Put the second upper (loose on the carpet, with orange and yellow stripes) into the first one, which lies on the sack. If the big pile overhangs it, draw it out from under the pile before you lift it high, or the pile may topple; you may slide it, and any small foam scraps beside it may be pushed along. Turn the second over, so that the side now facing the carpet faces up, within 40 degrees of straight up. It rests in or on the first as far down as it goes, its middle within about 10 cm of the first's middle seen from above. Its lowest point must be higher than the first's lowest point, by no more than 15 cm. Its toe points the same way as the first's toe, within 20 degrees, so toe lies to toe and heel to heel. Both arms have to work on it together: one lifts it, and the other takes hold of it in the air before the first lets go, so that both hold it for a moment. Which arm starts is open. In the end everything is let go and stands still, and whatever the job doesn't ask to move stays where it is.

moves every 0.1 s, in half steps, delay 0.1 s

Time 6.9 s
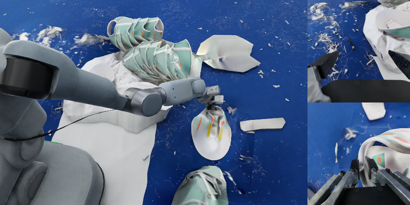C554 R590741413556582514490523403014e482641349 L334706419528556578595499467101e284628283

R456400498519490498489 Le476496511
R445400494522488499491
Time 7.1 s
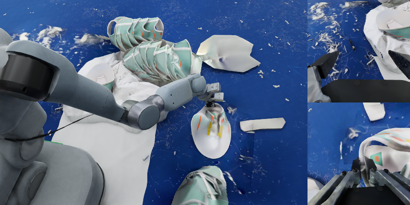C554 R586733414554582519492528404010e480646339 L334706419527556578595499468101e283627283

R437406483521488501492 L507492502499504498460
R440404480521488501492 L509486506498508494460
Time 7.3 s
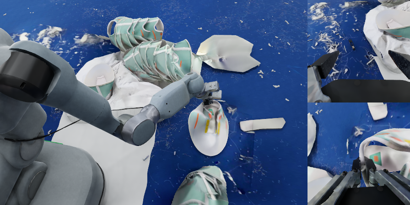C554 R579724413552581528495535406010e476650327 L334706419528556578594499467097e281627284

R440404480521488501492 L519464515497516490460
R440404478521490501492 L524450522495522486467
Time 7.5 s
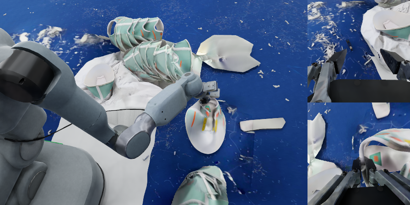C554 R572714412550579536499542409009e472653318 L336705419533556576593495463067e279627286

R439404476521490501492e479490400 L526440528495526484479
R437404477523488500492e486478395 L525442529495526484489
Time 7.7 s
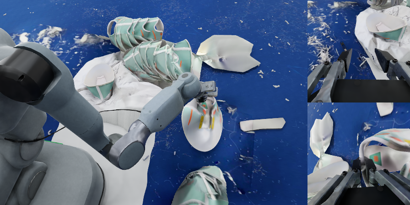C554 R566705410547576545501550413009e468653310 L339700420543556571589488456046e274626289

R438408472519488498492 L522442529495526486500
R435408474521488501492 L525442529495526486500
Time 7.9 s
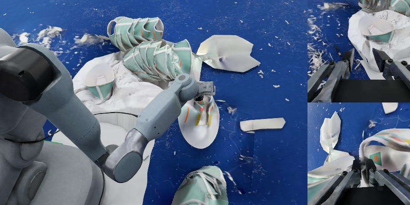C554 R559696409545573552505557418009e466651300 L342694422553555564583480448040e269626295

R433408475522488503492e479468410 L525442529496524485500
R438406474521490501492e487454404 L523446527495524484500e442492579
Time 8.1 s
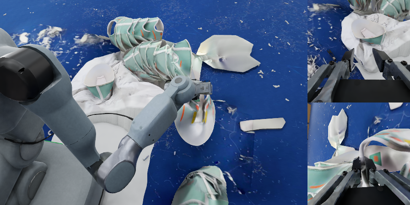C554 R552687407541569560507564423009e463650292 L346688424563553557576474441040e264627301

R435410471517488499492 L525450523493524485500e438484587
R432410477521488501492 L527452519493526488500
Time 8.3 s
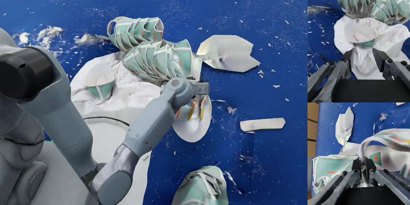C554 R545677405537564567509569428009e461646283 L349682426571550550569467435040e258626309

R431412482523488500492e469456423 L532450516493526485500
R431414485523488500492e477442417 L533450517493526485500
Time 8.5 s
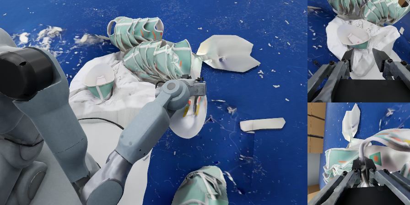C554 R538668403534558574511575435009e457643277 L352676427578547541560462430040e254626317

R425426484520486500492 L534452515493524485500e457470598
R423428488523484500492 L537450515493524485500e456462604
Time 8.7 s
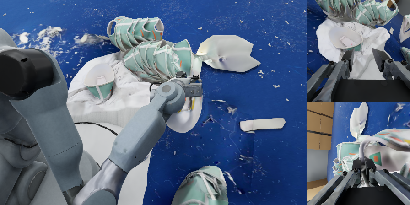C554 R530659402530552580514581442009e454639270 L356671428585542532550456426040e251625326

R421428495524484502492e465454444 L538458507493526488500
R422428499524486502492e474440439 L542454508493526485500
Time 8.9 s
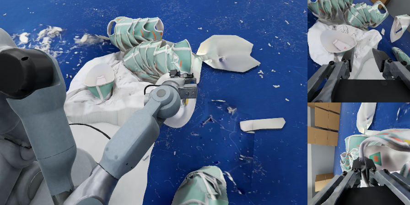C554 R522652402524544586516586451009e449636265 L360665429589538523541452422040e247622336

R416438501523484500492 L542450508492526483500e493490593
R412440504524482499492 L543450510492524483500e497488595
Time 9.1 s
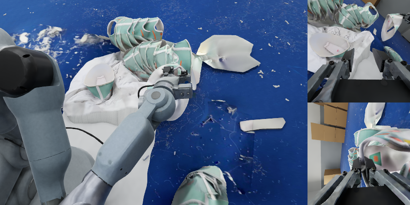C554 R513644402519536591518590460009e446631260 L365660429594533513529447421040e246622345

R412442509526482501492e469462466 L543454507493526485500
R411442515526482501492e484452462 L547454502492526486500
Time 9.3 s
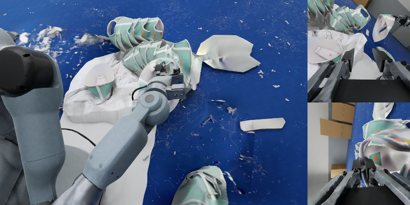C554 R505637403513527595521593471009e442630258 L369654429596527503518443420040e247622354

R401456518526480501492 L550450507493524485500e528518579
R399454522528480501492 L551446504492524483500e529510584
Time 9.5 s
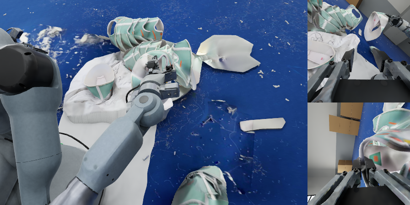C554 R495632405507518598523596481009e440626255 L374649429597522493508440420040e250624361

R398454528528480501492e497486490 L553450500492526483500
R399452532530478500492e519478488 L558450496492526483500
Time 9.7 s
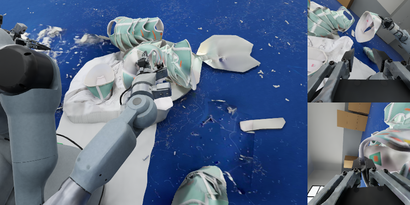C554 R485626407500507600524597493009e437627255 L379644428597515483496437422040e253626369

R393464531528476501492 L559448498492524483500e547510578
R396460532530478503492 L558448496492524483500e545498582
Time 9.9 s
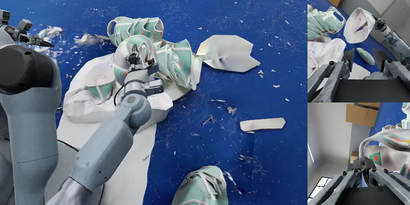C554 R475622410492497600525597505009e438626254 L385638427596508474485436425040e259629376

R399454532531478501492e537508512 L556452495493526485500
R396452532531478501492e560500512 L561450494492526483500
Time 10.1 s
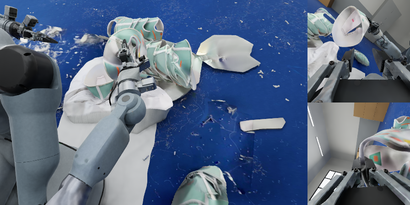C554 R464617414485485598524595518009e439628256 L390632426594501465474435429040e263629384

R393464531528478501492 L560448497492524483500
R397460530528478501492 L559450495492524486500e563484576
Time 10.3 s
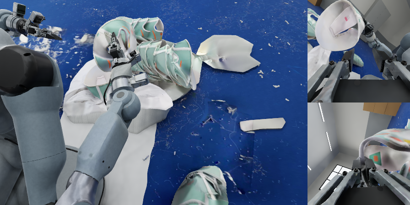C554 R453613417477475594522593530009e445629258 L396627425589494456463435434040e271631392

R427466523521484501492e538528537 L542466498494518489500e538470564
R455478514516490501492e538512524 L526484501498512494500
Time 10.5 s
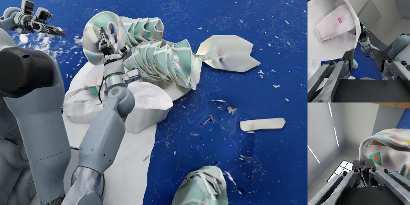C554 R444609419471466589520589540009e448633262 L402621424585487449454436439040e276630398

R478494507506494501492 L511496502
R494498502 L504498502
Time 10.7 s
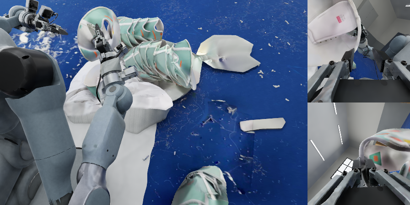C554 R440607420468462587519588545009e451634264 L404620424583486446451436441040e279628402

hold
hold
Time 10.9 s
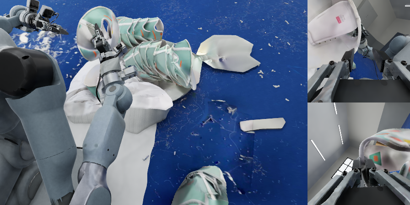C554 R440607421468462587518588545009e451634264 L404620424583485446450436441040e279628402

hold
L512502496505500496500
L522504493510500490500
L541504484512502486500
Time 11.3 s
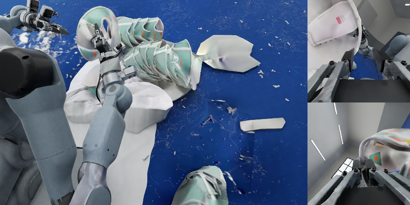C554 R440607420468462587518588545009e451634264 L405620424583485446449439440040e280629402

L550506477512502486500e524494522
L556500468508502491500e519488521
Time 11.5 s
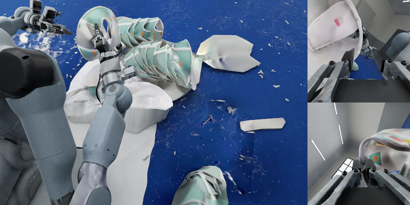C554 R440607420468462587518588545009e451634264 L410620422581483445446445437040e283630403

L556500465506502498500
L551490461
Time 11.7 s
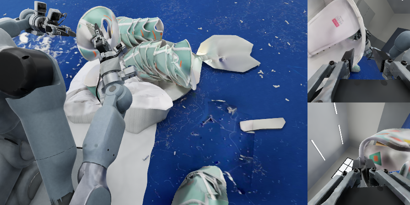C554 R440607420468462587518588545009e451634264 L415621420581483444445447436040e285629405

L545490463
L529496473499500498492e506494508
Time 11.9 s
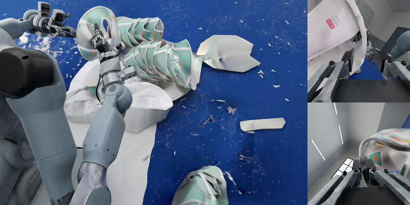C554 R440607420468462587518588545009e451634264 L420620417581483444444448435040e288630406

L517498479499502498492e500488510
L506502491501502502462
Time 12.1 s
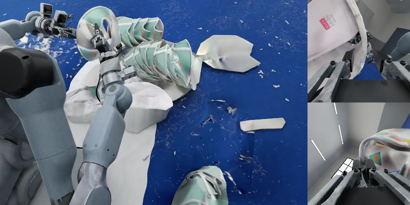C554 R440607420468462587518588545009e451634264 L423619414581482444443448436036e288630407

L503498498500500500466
L502498499500500500478
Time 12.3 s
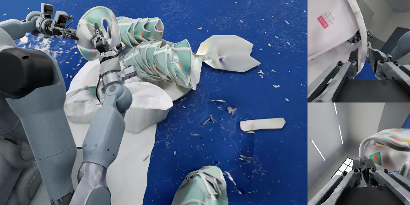C554 R440607420468462587518588545009e451634264 L424620414580482443443448436014e288629407

L502500499500500500494
L502500499500500500494
